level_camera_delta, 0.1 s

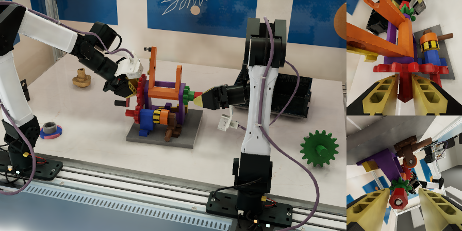R 74 645 1144, -97 21 10, -18 -38 -91, 55. L -112 635 1190, 72 68 15, -18 39 -90, 22. Camera 756, 0 52 85, 100 0 0

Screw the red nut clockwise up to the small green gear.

R502494510536500491501 L500500500500500500478
